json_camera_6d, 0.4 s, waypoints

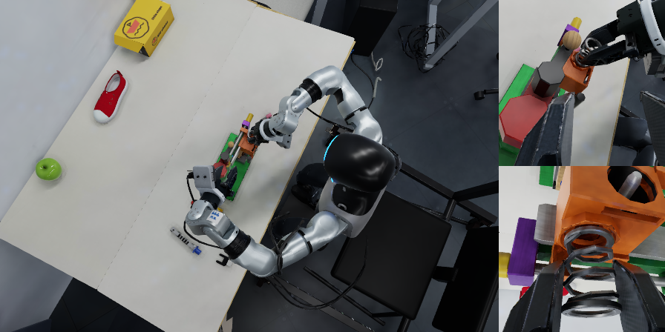R 6 -91 1039, -51 13 85, -20 95 -26, 27. L -58 9 890, 34 -68 65, 89 1 -45, 39. Camera 1159, 0 -24 -97
{"right": {"position": [0.006, -0.091, 1.039], "rotation": [0.836, 0.299, 0.460, -0.196, 0.946, -0.258], "gripper": 0.027}, "left": {"position": [-0.058, 0.009, 0.890], "rotation": [-0.300, -0.731, -0.613, 0.891, 0.014, -0.454], "gripper": 0.039}}

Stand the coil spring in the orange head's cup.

{"right": {"position": [0.007, -0.089, 1.049], "rotation": [0.836, 0.299, 0.459, -0.198, 0.946, -0.255], "gripper": 0.000}, "left": {"position": [-0.057, 0.009, 0.891], "rotation": [-0.300, -0.731, -0.612, 0.890, 0.016, -0.456], "gripper": 0.040}}
